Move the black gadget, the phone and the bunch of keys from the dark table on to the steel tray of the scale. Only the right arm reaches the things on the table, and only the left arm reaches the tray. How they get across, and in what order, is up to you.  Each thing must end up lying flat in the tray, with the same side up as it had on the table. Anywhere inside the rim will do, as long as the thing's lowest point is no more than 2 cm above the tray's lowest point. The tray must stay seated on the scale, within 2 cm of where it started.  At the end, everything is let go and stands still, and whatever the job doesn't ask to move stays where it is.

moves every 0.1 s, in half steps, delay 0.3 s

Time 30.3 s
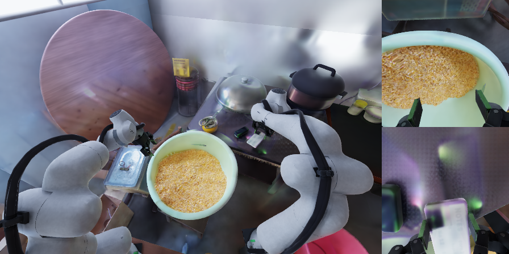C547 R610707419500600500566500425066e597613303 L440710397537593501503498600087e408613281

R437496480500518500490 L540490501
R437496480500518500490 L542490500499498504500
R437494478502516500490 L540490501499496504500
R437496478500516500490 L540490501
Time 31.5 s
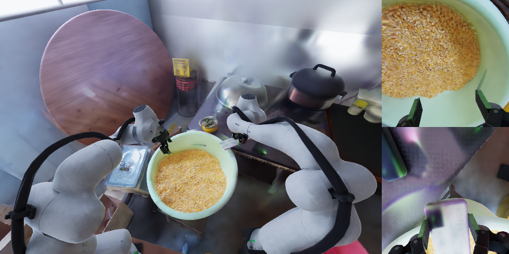C547 R569706408500600500533500406066e594611294 L467703395530595502497499600087e412613282

R435500483500518500490 L542492500498498502500
R435500485500518500490 L540492501
R434498487500516500490 L541494503498498502500
R434498487500512500490 L541496503
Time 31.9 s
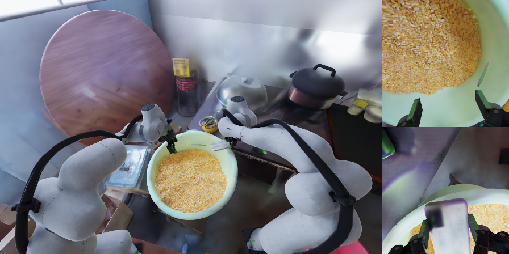C547 R555706404500600500521500402066e592611293 L476702395529596502495499600087e412614285

R436498486500510500490 L539496503
R436500486500510500490 L537496503
R436500488500506500490 L533498504
R440500490 L527498504
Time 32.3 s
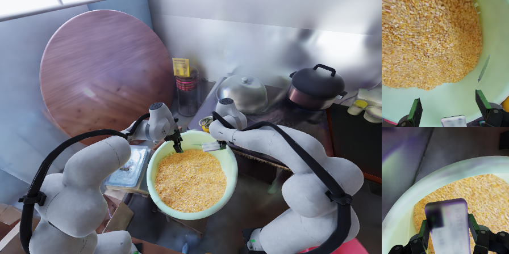C547 R541706401501600500510500401066e589612295 L484701395528596502494500600087e413615288

R463498495 L515500504
R471498496 L513500504
R473498498 L514500502
R467498494 L516500502
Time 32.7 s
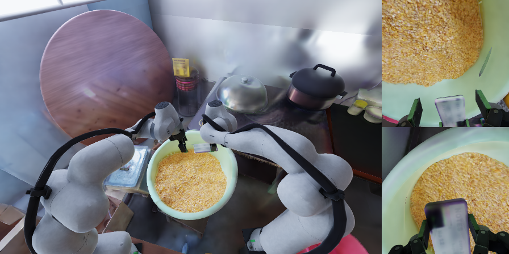C547 R528707398501600500507500400066e586612297 L491700395528596501494500600087e413616291

R473498496 L513500504
R484498500 L509500505
R484498500 L509500505
R488498498 L506500503
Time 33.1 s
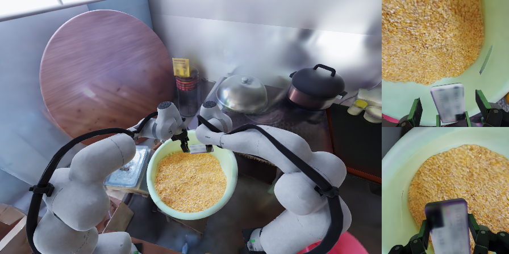C547 R522707397501600500507500400066e584613298 L493700395528596501494500600087e414616292

R488498498 L506500503
R488498498 L508500503
R486498500 L510500503
R488498500 L508500503
